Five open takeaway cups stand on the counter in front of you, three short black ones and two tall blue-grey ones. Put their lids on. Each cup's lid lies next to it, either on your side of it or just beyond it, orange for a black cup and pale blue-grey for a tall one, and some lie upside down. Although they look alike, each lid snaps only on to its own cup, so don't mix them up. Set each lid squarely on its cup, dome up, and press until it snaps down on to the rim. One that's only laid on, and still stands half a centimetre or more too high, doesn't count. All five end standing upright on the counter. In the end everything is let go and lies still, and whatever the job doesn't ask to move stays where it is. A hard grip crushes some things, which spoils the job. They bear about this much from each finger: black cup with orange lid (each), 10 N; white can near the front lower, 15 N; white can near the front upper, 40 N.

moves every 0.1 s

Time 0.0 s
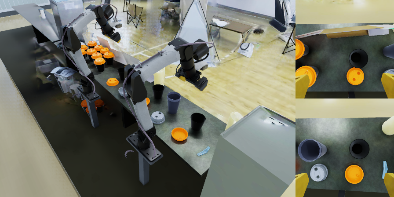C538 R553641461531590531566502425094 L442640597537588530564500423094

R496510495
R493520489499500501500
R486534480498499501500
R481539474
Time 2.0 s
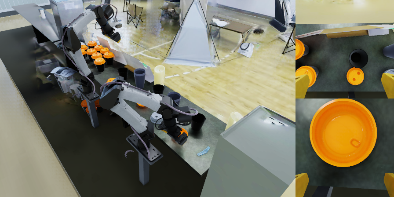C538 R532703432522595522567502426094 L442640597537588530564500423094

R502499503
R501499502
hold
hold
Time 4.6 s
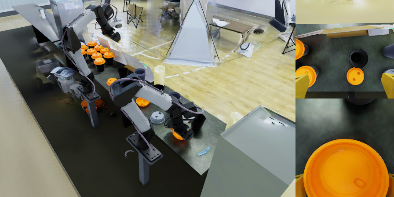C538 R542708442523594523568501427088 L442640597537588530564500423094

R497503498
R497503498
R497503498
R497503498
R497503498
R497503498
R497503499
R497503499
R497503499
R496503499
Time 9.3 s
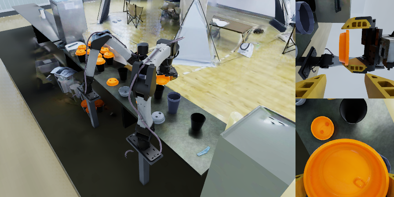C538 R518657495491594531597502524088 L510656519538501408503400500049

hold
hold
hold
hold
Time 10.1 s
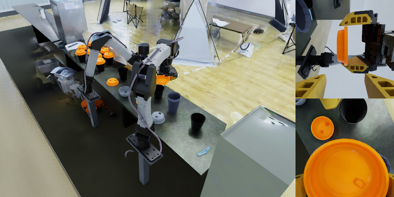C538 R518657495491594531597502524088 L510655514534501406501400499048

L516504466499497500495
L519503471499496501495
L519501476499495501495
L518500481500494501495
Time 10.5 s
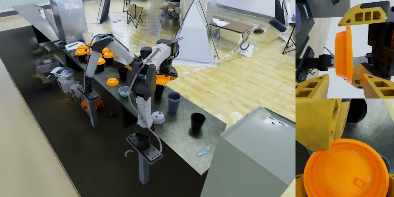C538 R518657495491594531597502524088 L513656502532501405500400499040

L517502484500494502495
L514502491500494501495
L511502498500495500495
L508502503499495501495
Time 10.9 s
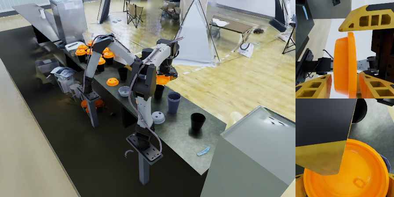C538 R518657495491594531597502524088 L516657498534501406501400499033

L507502504499496501495
L506501503499496501495
L506501503500496501495
L504500503500497501495
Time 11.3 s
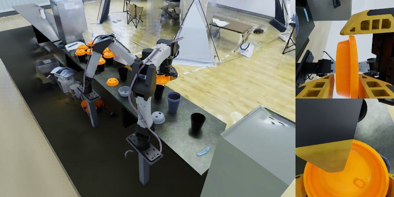C538 R518657495491594531597502524088 L517657499536501407501400499026

L503500502500498500495
L502500502500499500495
L501500501500499500495
L500500501500499500495
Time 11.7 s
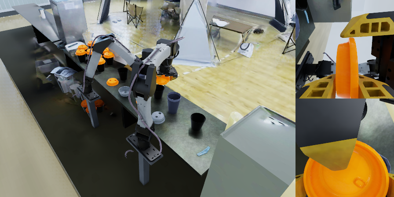C538 R518657495491594531597502524088 L517657499537501407501400499020

L500500501500500501495
L500500501500500501495
R500500500500500500514 L500500501500500500495
R500500500500500500506 L500500501500500500508
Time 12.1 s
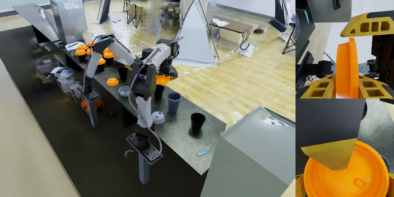C538 R518657495491594531597502524092 L517657499537501407501400499020

hold
hold
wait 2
R501495493499500500500
R503490487
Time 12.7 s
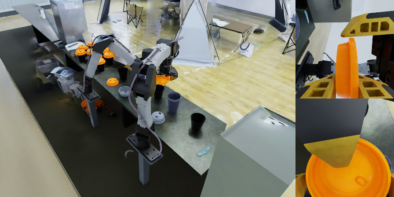C538 R517656494490595530597503524093 L517657499537501407501400499020

R505484481499500499500
R506479476499500498500
R505480480 L500500500504500489500
R505482484502499497500 L500500500509500478500
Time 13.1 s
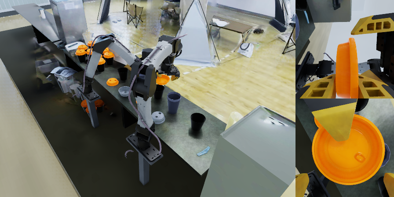C538 R519652488489596526597505523093 L517657499537501407498400498020

R503487489502499497500 L500500500516500460500
R501490493502500498500 L500500500521500446500
R500493496502500498500 L500499500526500434500
R500494496502500498500 L500499500528500427500
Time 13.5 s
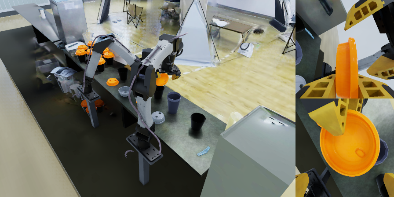C538 R519650486490596526597504524093 L517657499537501407452415480020

R500495496 L500499500530500422500
R500495496 L500499500531500420500
R500495496 L500499500532500418500
R500497497 L500499500532500417500
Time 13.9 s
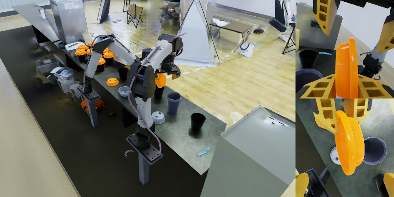C538 R519649486491596528597503524093 L517657499537501407409478464020

R501499498 L500498500532500417500
L499499500532500417500
L499498501532500418500
L499499500532500419500
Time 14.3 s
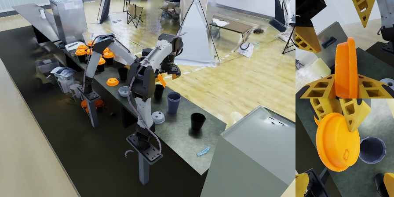C538 R519649485491596528597502524093 L517657499536501407424558471020

R500503501 L499499500530500424500
R499505503 L499499500528500429500
R498507505 L499499500523500441500
R498510507 L499499500519500451500
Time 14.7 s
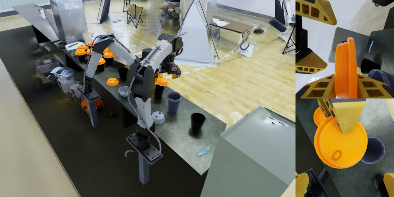C538 R520649486492596529597501524093 L516657499536501407477597492020

R498510505 L499499500512499468500
R497509503 L499499500507499481500
R497507502 L499499501503499490500
R497507502 L498500501502500495500
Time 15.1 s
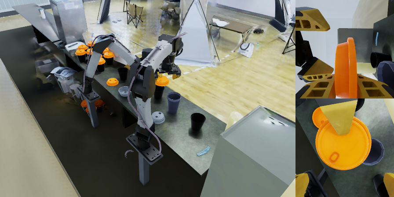C538 R520650486492596529597501524093 L517657499537500407497600499020

R497507503
R497507503 L498501500
R498506502 L498501500
R499504501 L498501500
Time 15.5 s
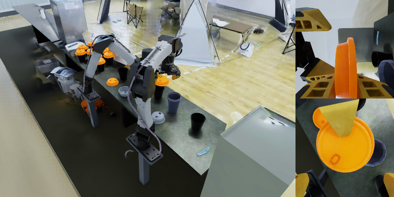C538 R519651487492596528597501524093 L517657499537500407500600500020

R499502501 L498501500
L498501500
L498501500
hold
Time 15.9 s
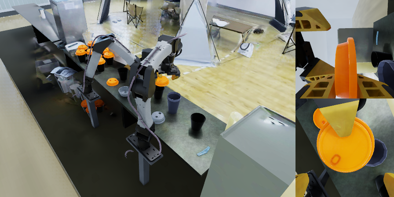C538 R519651487492596528597502523093 L516657499537500407499600500020

hold
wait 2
L500498500
R498503508 L500498500
R496506515 L500498500
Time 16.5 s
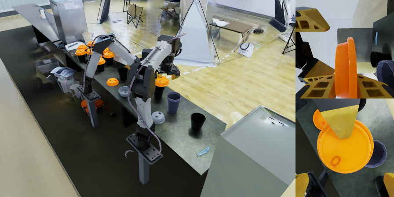C538 R519651488492596528597501524093 L516658499537501407499600500020

R495509519 L500498500
R495511519 L500498500
R496512515499502501495 L500498500
R497513511499502501495 L500498500
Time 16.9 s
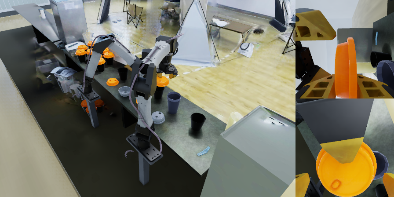C538 R517654495492595529597501525090 L516658499537501407499600500020

R499509505498502501495 L500498500
R500505502498502501495 L500498500
R501503500499502500495 L500498500
R501502500499501500495
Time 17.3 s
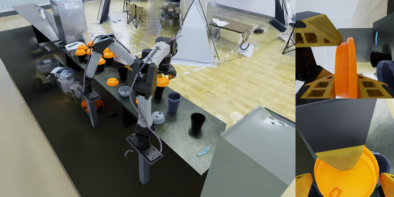C538 R517656496491596528597502524083 L516658499537501407499600500020

R501501500499500500495
R500500500500500500495
R500500500500500500495
R500500500500500500495
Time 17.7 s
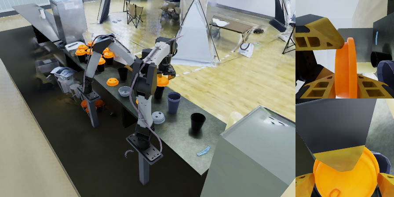C538 R517656496492596528597502523077 L516657499537501407499600500020

R500500500500500500495
R500500500500500500495
R500500500500500500495
R500500500500500500495 L500499500500500500537
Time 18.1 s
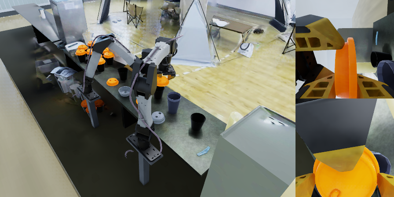C538 R517656496492596528597502523076 L516657499537501407499600500028

R500500500500500500508 L500499500500500500537
L500499500500500500519
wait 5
R505500490 L496500511
R509501481 L491500522
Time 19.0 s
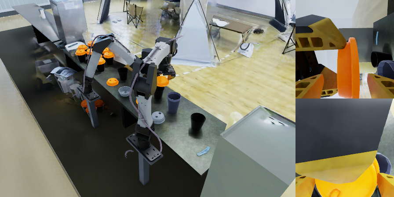C538 R517657495491596527597502523076 L516657500537501407499600500056

R520503470500506500500 L484501536
R528501463502510499500 L479503546
R538502458503516499500 L479504540
R545505456503519499500 L480505528500504500500
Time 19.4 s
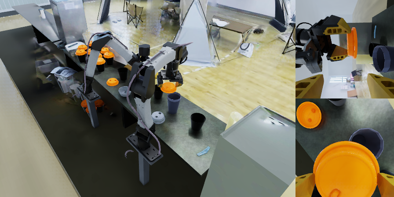C538 R529660483496596526600503505076 L513656514540500409499600500056

R551508456503522499500 L484505512500505500500
R552509455503523499500 L488505504500505501500
R552509455503523498500 L492504500500504501500
R552509455503523498500 L493504500
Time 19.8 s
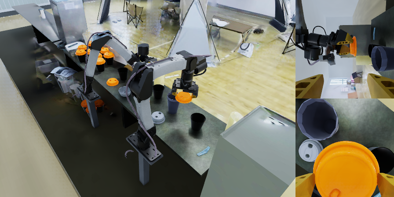C538 R548664467506596526596501474076 L510656516538500408500600500056

R550510457503522499500 L494504501
R549513460502521501500 L495505501
R537520472502517501500 L496504501
R528522483502513500500 L498503501
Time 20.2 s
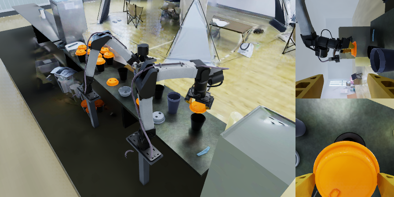C538 R564669454514596525587500451076 L509657516537500407499600500056

R511522494502508501500 L499502500
R501522501501504502500
R498515501501503502500
R499507500
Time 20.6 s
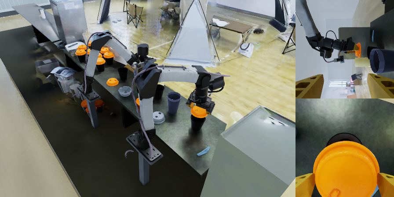C538 R566676454514596525585501447076 L509657516536500407499600500056

hold
hold
hold
R503502507
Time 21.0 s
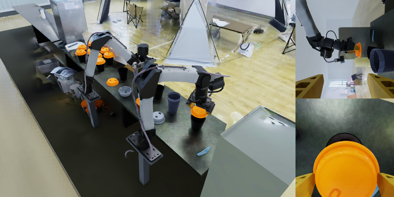C538 R566676454514596525584501446076 L509657516536500407499600500056

R506503515
R505507514
R504509508
R502511502
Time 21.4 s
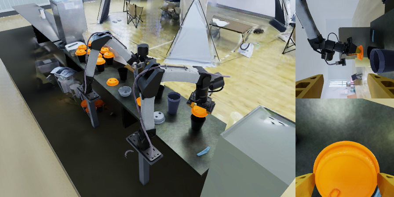C538 R568678458515595526584502446076 L509657516536500407499600500056

R499516500
R498518500
R499518500
R498519500
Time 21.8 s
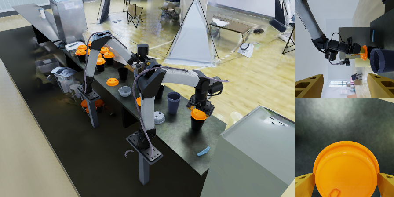C538 R568684458515595526584501446076 L509657516536500407499600500056

R498520500
R496522498498499502500
R495523497498499503500
R494524495497500504500
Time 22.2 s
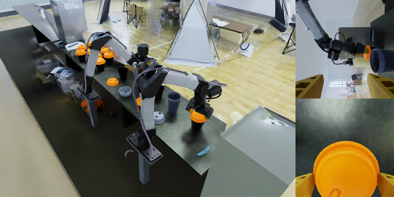C538 R567688458516595527584501446076 L509657516536500407499600500056

R491528493496500505500
R490529492495500506500
R489528492495500507500
R489528492495500507500
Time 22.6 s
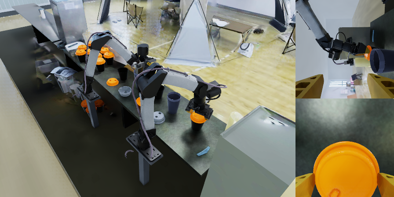C538 R567689458517595528584501446076 L509657516536500407499600500056

R489528492495500508500
R489528491494500508500
R489528491494500508500
R491521493495500507500
R493513495496500506500
R495507496497499505500
R497501498497499504500
R499501498498499503500
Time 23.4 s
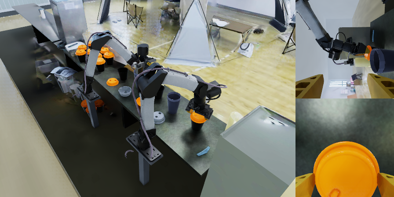C538 R568689458517595528584501446076 L509657516536500407499600500056

R499501498498500502500
R499501497498500502500
R499501497498499502500
R499501497498499502500
R499501497
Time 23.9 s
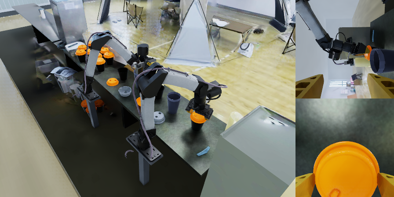C538 R567689458516595527584502446076 L509657516536500407499600500056

R499501498
R499501498
hold
hold
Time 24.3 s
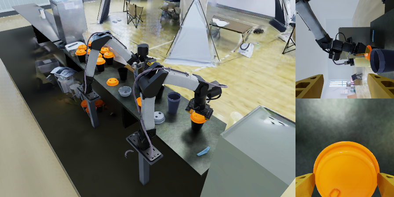C538 R567689458515595527585502447076 L509657516536500407499600500056

hold
R500500500500500500518 L494494508
R500498500500500500518 L488488515
R502492501501500499510 L485483519
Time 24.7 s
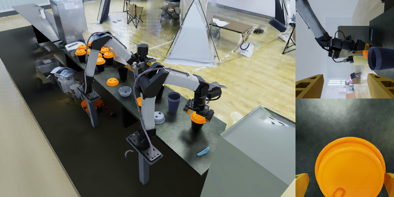C538 R566690457512596525584503447093 L509658519538501408497600499056

R503486502 L481476517
R504470501502500497500 L483476509500503497500
R506455500503500496500 L487482503500503497500
R510444502503494494500 L491488499500503499500
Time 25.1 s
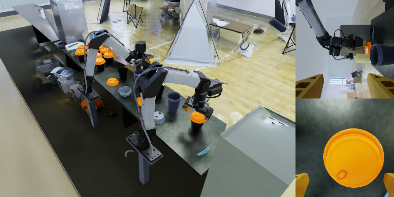C538 R564684456507597523584507447093 L506654523539500408499600500056

R511440503503488492500 L492489499
R484457514504484492500 L493488499
R456477524503482494500 L493488499
R432487529503482496500 L494489499
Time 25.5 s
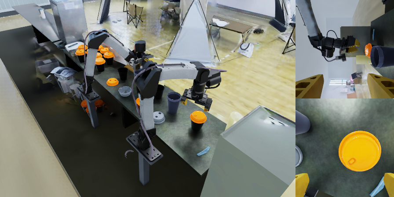C538 R557673459506597523592504461093 L505653522537500407499600500056

R422488530503483496500 L496492500
R423494527503485496500 L498497500
R423500525502487498500
R432520521501489499500
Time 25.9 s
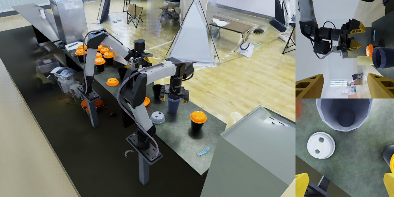C538 R529673469501597524599502485093 L504652522536500407499600500056

R441537518501491499500
R458548512501494499500
R469549508501497500500
R484538504
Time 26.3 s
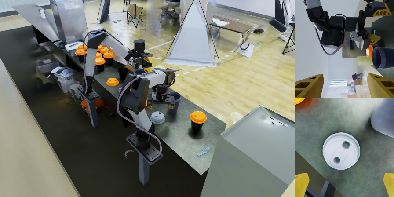C538 R515690473498598521600502497093 L504652522536500407499600500056

R492528502503502499500
R497513502504502499500
R498504502504502499500
R499498504504501499500
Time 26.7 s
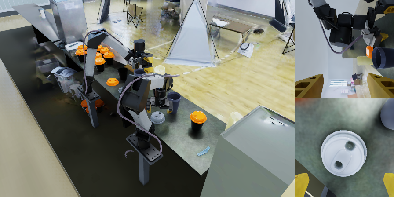C538 R514696472498598520600502497093 L504652522536500407499600500056

R499497505504501499500
R499497505505501499500
R499497505505501499500
R499497503504501499500
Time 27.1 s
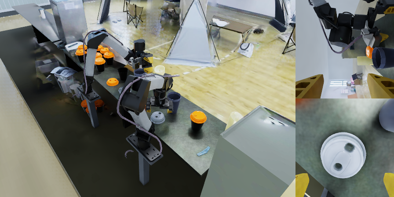C538 R514696473500598522600501496093 L504652522536500407499600500056

R499498503
R499499502
hold
hold
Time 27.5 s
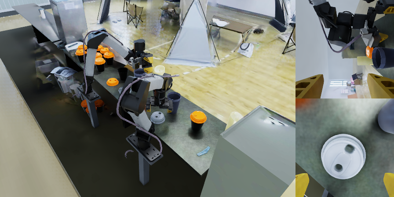C538 R514695473500597524600501495093 L504652522536500407499600500056

hold
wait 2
R498508503
R496516506
R496523504
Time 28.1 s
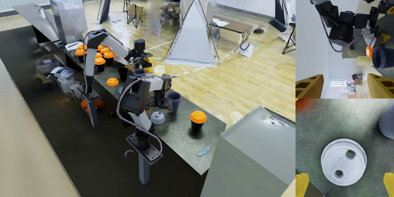C538 R513698475501596527600500496093 L504652522536500407499600500056

R497527501497501502500
R498526498496501502495
R498524497496501502495
R499516497497501501494
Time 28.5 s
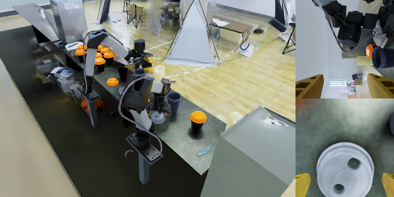C538 R513705476501597526600501496088 L504652522536500407499600500056

R499509497497500501494
R500505498497500501494
R500504499498500501494
R500504499498500501494
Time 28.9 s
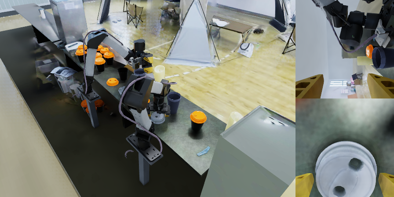C538 R513706475500597525600501495080 L504652522536500407499600500056

R500503499498500500494
R500502499498500500494
R501501500499500500494
R501500500500500500494
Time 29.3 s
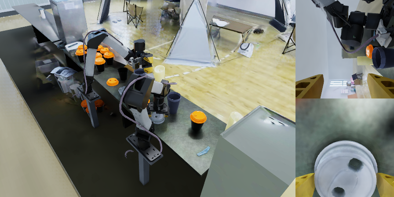C538 R512706475500597524600502496073 L504652522536500407499600500056

R501500500500500500494
R501500500500500500495
R501487500500500500495
R501474500500500500507
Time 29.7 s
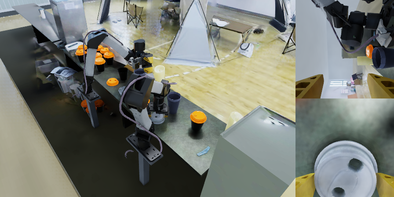C538 R512706474498598521600503496072 L504652522536500407499600500056

R502449503
R506428510505500497500
R509412514508501496500
R510409514508501496500
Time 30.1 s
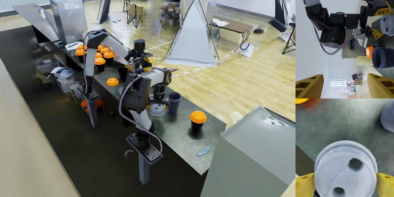C538 R512685474497598518600504496072 L504652522536500407499600500056

R528421521507505496500
R546436529506509497500
R555464531503511498500
R553483529502510499500
